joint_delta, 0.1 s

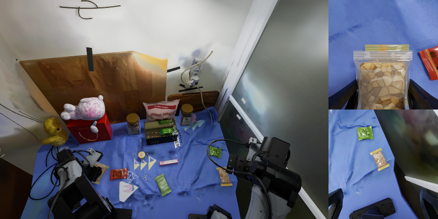R joints -28 54 83 -90 0 -10, 149 -307 305, 43 -21 -88, -32 -94 7, 98. L joints 48 73 35 -40 19 62, 188 358 53, 37 -7 -93, -26 -96 -3, 63. Camera -84 5 864, 67 1 -74, 6 -100 3

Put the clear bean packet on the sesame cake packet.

L503513495506522509499
